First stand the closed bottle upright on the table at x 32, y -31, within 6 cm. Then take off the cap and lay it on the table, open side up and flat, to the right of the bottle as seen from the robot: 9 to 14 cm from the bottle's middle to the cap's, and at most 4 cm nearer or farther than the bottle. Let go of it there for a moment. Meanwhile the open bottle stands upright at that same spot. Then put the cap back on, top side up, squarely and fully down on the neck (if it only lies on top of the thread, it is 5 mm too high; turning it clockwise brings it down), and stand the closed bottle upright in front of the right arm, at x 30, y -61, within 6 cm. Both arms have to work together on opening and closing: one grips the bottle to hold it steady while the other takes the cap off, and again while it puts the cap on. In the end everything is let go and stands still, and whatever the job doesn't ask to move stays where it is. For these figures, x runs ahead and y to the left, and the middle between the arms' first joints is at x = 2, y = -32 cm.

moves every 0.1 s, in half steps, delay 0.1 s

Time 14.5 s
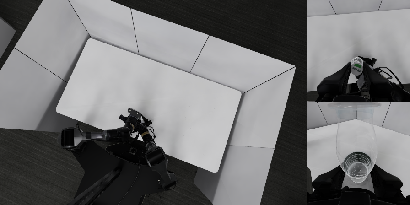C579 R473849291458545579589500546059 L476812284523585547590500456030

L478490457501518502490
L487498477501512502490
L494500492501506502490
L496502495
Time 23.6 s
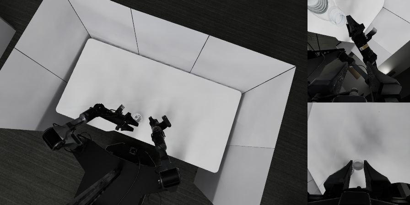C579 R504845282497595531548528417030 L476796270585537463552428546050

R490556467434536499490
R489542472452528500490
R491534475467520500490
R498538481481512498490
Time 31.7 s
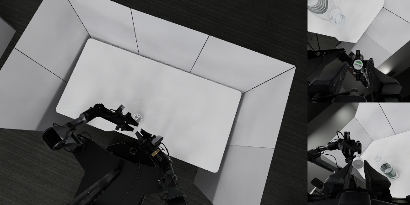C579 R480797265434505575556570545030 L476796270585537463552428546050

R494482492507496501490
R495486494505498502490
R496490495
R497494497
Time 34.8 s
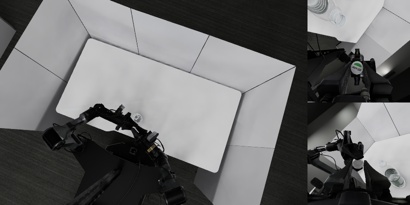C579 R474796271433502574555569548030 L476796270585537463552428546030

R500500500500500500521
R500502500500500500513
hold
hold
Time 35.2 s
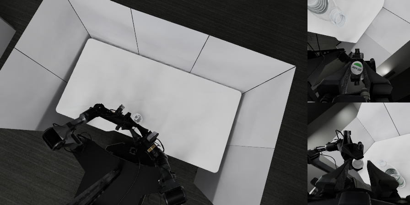C579 R474796271433502574555569548049 L476796270585537463552428546030

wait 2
R517500484
R531498466
R542504452499500498500
R545510444500500496500
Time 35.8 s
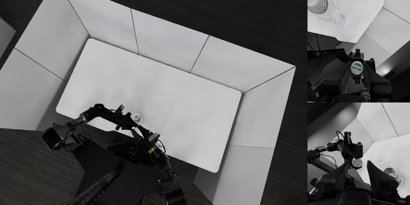C579 R477796268434502575555568547049 L476796270585537463552428546030

R538542467502506479500
R531572490503514463500
R525600513506516445515
R525622526503518433515
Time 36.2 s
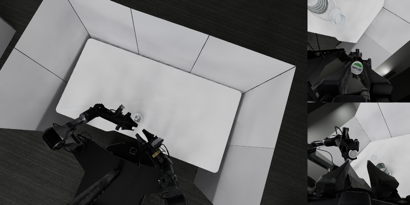C579 R483804265439510578568557546057 L476796270585537463552428546030

R513636534500512423527
R504642538500506417521
R493638538499498419525
R484630538498492424516
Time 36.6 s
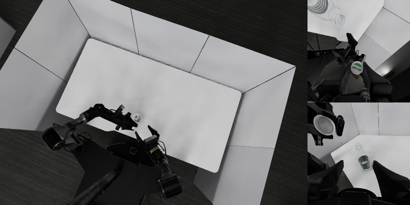C579 R483827271451534581587522544091 L476796270585537463552428546030

R487592524498494446508
R493556510498496466500
R498526501498498486500
R501514497498498495500
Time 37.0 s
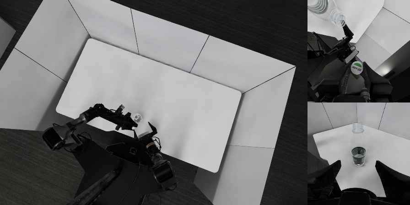C579 R481838275458544579589501546099 L476796270585537463552428546030

R500508496
R498506496
R498504496
R498504496
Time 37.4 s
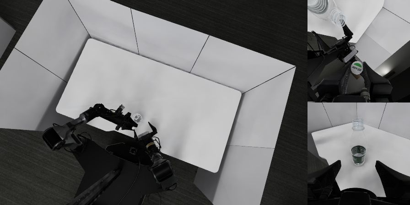C579 R481839275458545579589501547099 L476796270585537463552428546030

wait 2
R490512516 L498502496501502502490
R480524533 L497504493502504504490
R466538561499500498494 L487514475509512511490
R459546578500500500494 L477524460517520519490
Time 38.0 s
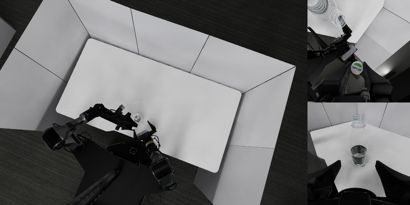C579 R479843279458546578588500547096 L475797270584539462553428544030

R464540571500500500488 L460538446529532531490
R474534554497500499491 L447548441542538538490
R486522528497500499495 L437552458553540544490
R494512511 L435554477561538547490
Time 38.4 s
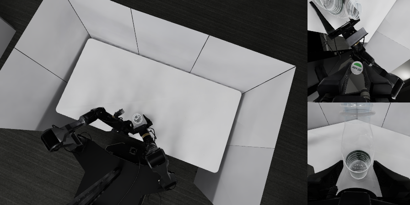C579 R473849289458546578588500547085 L467805259565562456574435517030

R499506503 L442548509568534544490
L450542531573530539490
L468530554577526533490
L482520567579522530490
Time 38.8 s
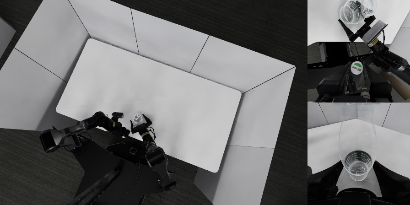C579 R473849290458546578588500547084 L457814260537589473588457478030

R500500500500500500462 L510504579582520522490
R500500500500500500462 L532494584584520517490
R500500500500500500477 L557478582583520508490
R500500500500500500488 L575466574581520500490
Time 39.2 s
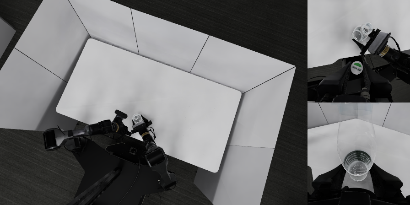C579 R473849290458546578588500547059 L459816272523597511586485452030

R500500500500500500488 L576460556567518494490
R500500500500500500488 L572458538555514490490
L554466522535510491490
L536474512520506491490
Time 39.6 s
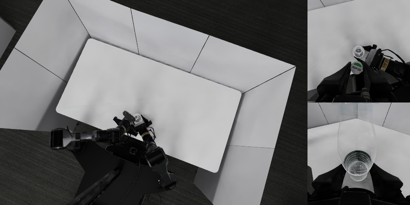C579 R473849290458546578588500547059 L469813279526588539581502441030

L523482507510502493490
L517484503506500493490
L516486501504500494490
L514486502504500494490
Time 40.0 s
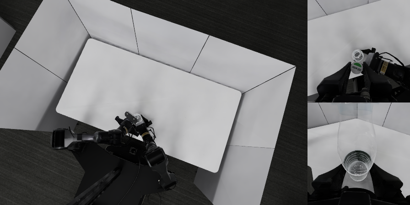C579 R473849290458546578588500547059 L470812279527587541580503441030

L514486502504500494490
L512490501504500494490
L507494501
L504498500
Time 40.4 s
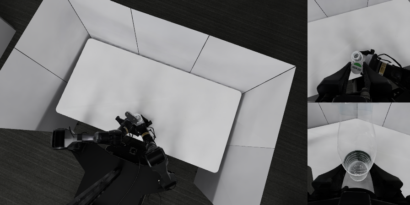C579 R473849290458546578588500547059 L472810279529586542580502441030

hold
hold
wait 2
L503504516498494501490
L509508533498486501490
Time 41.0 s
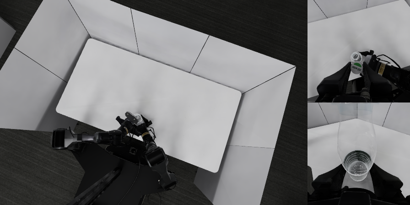C579 R473849290458546578588500547059 L472810279530585542580501441030

L515516548498480501490
L514522555498478501490
L507520539500484500490
L504514523500492500490
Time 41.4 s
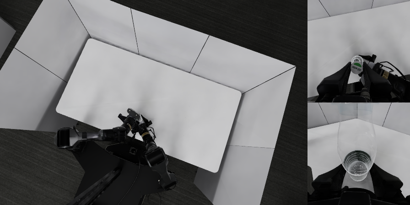C579 R473849290458546578588500547059 L474814286525586545586502449030

L500506511
L499504507
L497502508
L497502508
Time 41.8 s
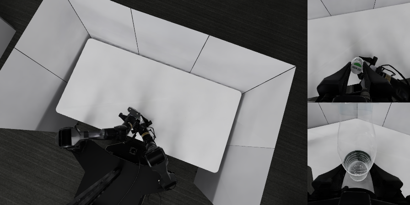C579 R473849290458546578588500547059 L475815287525586545586501449030

L497502508
L497502508
L498506505
L497510503
L498520501
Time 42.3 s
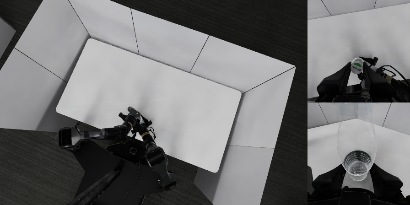C579 R473849290458546578588500547059 L475815288525586545586501450030

L498530501
L496532500
L496530500
L497522499
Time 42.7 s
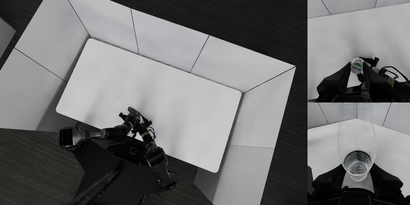C579 R473849290458546578588500547059 L475819288525586545587501450030

L496514500
L496512500
L496512500
L495514498
L495512498
L495512498
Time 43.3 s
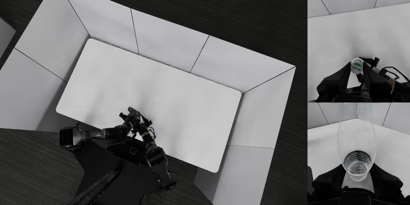C579 R473849290458546578588501547059 L475819288526585546587500450030

L495512498
L497510497
L497510497
L497510497
L496510500
L496510500
L497510497
L497510497
L497508497
L497510497
L497510499
L497510499
L497510497
L497510497499508503490
L497510497499514503490
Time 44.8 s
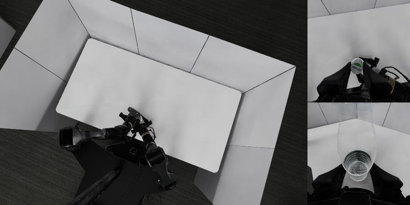C579 R473849290458546578588500547059 L475819288527585546586500450030

L498510496500526504490
L498512496500536504490
L499510498497544503490
L499510498497550503490
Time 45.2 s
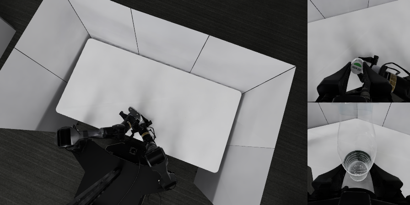C579 R473849290458546578588500547059 L475819288534585541576501435030

L499508498499552503490
L498508496499554503490
L498508496499552503490
L498508496499550503490
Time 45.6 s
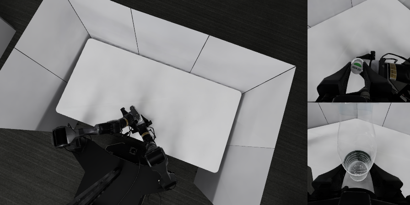C579 R473849290458546578588500547059 L475819288544585528554500416030

L498506496499548503490
L498506496500546504490
L498506496500548504490
L498506495499548503490
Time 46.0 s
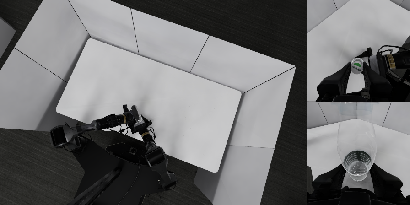C579 R473849290458546578588500547059 L475819287550585516531500405030

L498504495499550503490
L498504495497552503490
L498504495498560505490
L499504492497564503490
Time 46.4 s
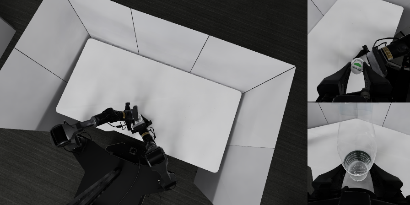C579 R473849290458546578588500547059 L475819287553585501504499400030

L499504492499572503490
L497504493499576503490
L497504493498576501490
L494504492498574501490
